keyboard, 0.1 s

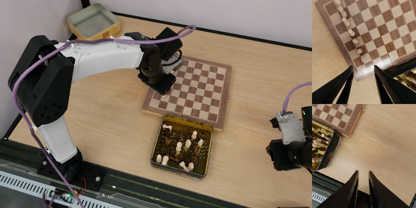R 317 591 217, -7 91 40, 99 0 16, 20. L 22 631 455, 21 95 24, 76 -1 -65, 42. Camera 725, 0 85 52, 100 0 0

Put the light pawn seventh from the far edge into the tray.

R> x1
